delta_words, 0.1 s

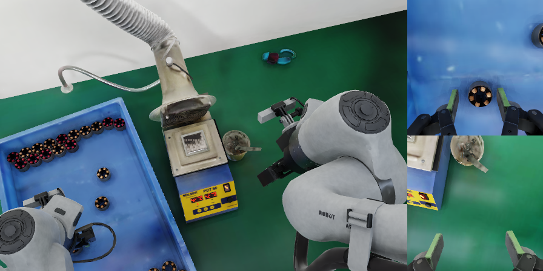R 177 720 337, -11 97 20, 86 -1 51, 90. L -315 871 200, -7 99 15, 91 0 42, 60. Camera 893, 0 86 51, 100 0 0

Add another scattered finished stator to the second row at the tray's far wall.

R open 1 L right 3 up 5 near 3 tipaway 0 close 40
